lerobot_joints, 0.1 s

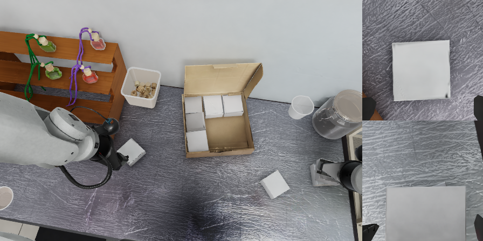R joints -49 3 17 -115 112 30 -33, 353 -395 79, 38 -5 -93, -13 -99 0, 75. L joints 131 49 -86 -132 -111 6 11, 301 225 105, 25 -18 -95, -59 -81 0, 75. Camera 106 9 815, 40 7 -91, 17 -99 0
{"right_j1.pos": -48.6, "right_j2.pos": 2.9, "right_j3.pos": 16.7, "right_j4.pos": -115.1, "right_j5.pos": 111.7, "right_j6.pos": 29.5, "right_j7.pos": -33.2, "right_grip.pos": 91, "left_j1.pos": 130.8, "left_j2.pos": 49.4, "left_j3.pos": -85.6, "left_j4.pos": -131.6, "left_j5.pos": -111.1, "left_j6.pos": 5.7, "left_j7.pos": 10.7, "left_grip.pos": 91}

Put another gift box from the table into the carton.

{"right_j1.pos": -48.7, "right_j2.pos": 2.9, "right_j3.pos": 16.5, "right_j4.pos": -115.0, "right_j5.pos": 111.7, "right_j6.pos": 29.3, "right_j7.pos": -32.9, "right_grip.pos": 92, "left_j1.pos": 130.8, "left_j2.pos": 49.4, "left_j3.pos": -85.6, "left_j4.pos": -131.6, "left_j5.pos": -111.1, "left_j6.pos": 5.7, "left_j7.pos": 10.7, "left_grip.pos": 91}
